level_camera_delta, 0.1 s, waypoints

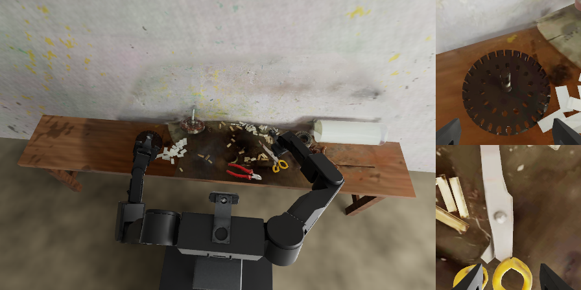R 350 1264 681, -2 100 6, 86 -2 51, 43. L -350 1164 667, -8 59 80, 93 33 -14, 70. Camera 1327, 1 87 50, 100 -1 0

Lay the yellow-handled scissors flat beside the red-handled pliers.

R499508499498502500501 L500500500500499501501
